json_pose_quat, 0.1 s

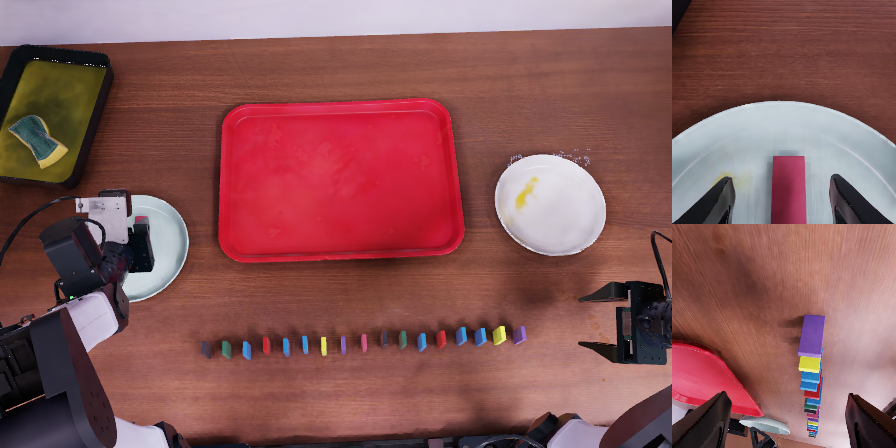R 176 -329 115, 21 52 -83, -98 9 -19, 54. L 371 346 45, 77 2 -63, 1 -100 -1, 46. Camera 27 28 902, 36 -1 -93, -4 -100 0
{"right": {"position": [0.176, -0.329, 0.115], "rotation": [0.266, -0.663, 0.690, 0.120], "gripper": 0.054}, "left": {"position": [0.371, 0.346, 0.045], "rotation": [0.008, -0.903, -0.001, -0.429], "gripper": 0.046}}

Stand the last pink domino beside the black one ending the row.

{"right": {"rotation": [0.266, -0.663, 0.689, 0.120]}, "left": {"position": [0.369, 0.345, 0.042], "rotation": [0.012, -0.903, 0.009, -0.429]}}
